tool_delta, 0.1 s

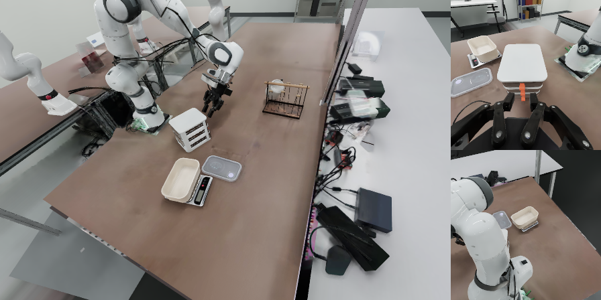R -168 614 805, -54 74 -39, -59 -1 80, 37. Camera 744, -8 76 65, 99 10 0

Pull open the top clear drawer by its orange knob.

R511500510503496497501
